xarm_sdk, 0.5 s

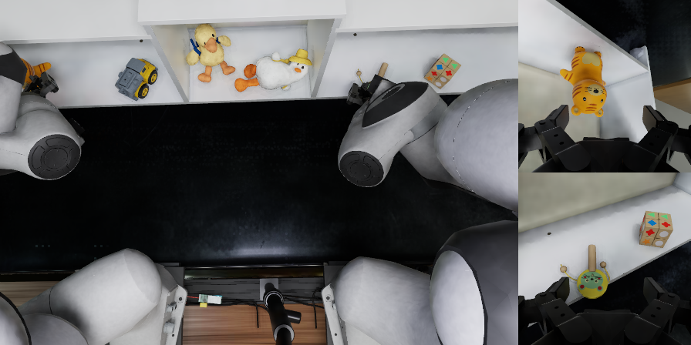R 430 -296 159, 67 -38 -64, -48 -88 1, 85. L 402 470 240, 55 61 -57, -73 68 1, 85. Camera 80 -19 931, 22 1 -97, -1 -100 -1
right.set_servo_cartesian([430.0, -296.0, 158.9, 178.9, -50.0, -27.9])
right.set_gripper_position(850)
left.set_servo_cartesian([402.3, 470.5, 240.4, 178.5, 55.4, -134.1])
left.set_gripper_position(849)

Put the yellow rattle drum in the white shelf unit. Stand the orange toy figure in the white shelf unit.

right.set_servo_cartesian([431.0, -289.3, 158.9, 180.0, -50.2, -28.6])
right.set_gripper_position(846)
left.set_servo_cartesian([402.6, 468.8, 238.9, 179.2, 53.7, -133.5])
left.set_gripper_position(850)
